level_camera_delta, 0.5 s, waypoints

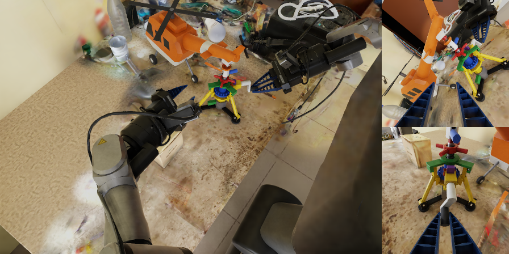R 220 642 502, -85 51 -15, -21 -5 98, 14. L -10 542 406, 56 17 81, 51 70 -50, 36. Camera 733, 0 88 48, 100 0 0

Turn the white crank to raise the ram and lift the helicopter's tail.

R492494530500500501486 L501500500500499499501
